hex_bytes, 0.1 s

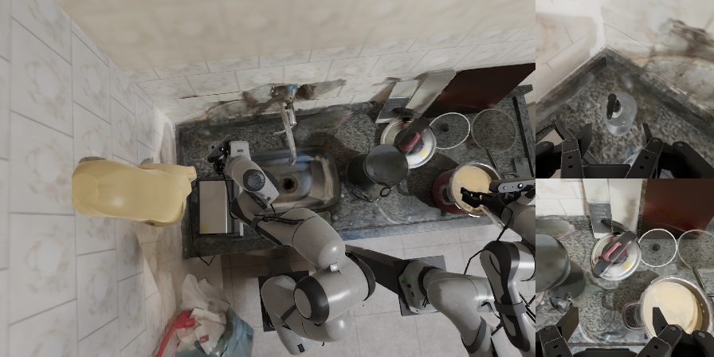R 689 1024 110, -2 87 49, 99 -3 10, 88. L -176 1202 265, -38 82 42, 70 -4 71, 64. Camera 1440, 0 99 14, 100 0 0

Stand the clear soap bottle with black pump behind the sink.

8008008008008008000007F7804802800800800449
